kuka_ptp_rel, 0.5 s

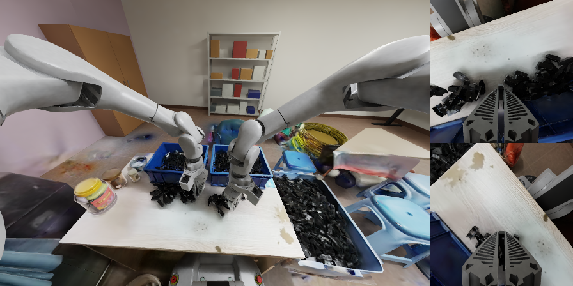R joints 62 -25 -133 -117 -35 40 37, 339 -76 62, -1 -1 -100, -73 68 0, 15. L joints -61 29 136 -105 20 -34 -42, 413 104 62, 0 0 -100, 34 94 -1, 13. Base. Camera 51 24 643, 81 -1 -59, 0 -100 1

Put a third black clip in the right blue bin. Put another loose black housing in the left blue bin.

R: PTP_REL {A1 6.54, A2 -8.82, A3 2.18, A4 7.08, A5 -6.22, A6 17.01, A7 -9.41}
R: GRIP(0.0)
L: PTP_REL {A1 -9.88, A2 13.07, A3 1.69, A4 -4.28, A5 1.45, A6 -11.39, A7 -1.33}
L: GRIP(0.0)
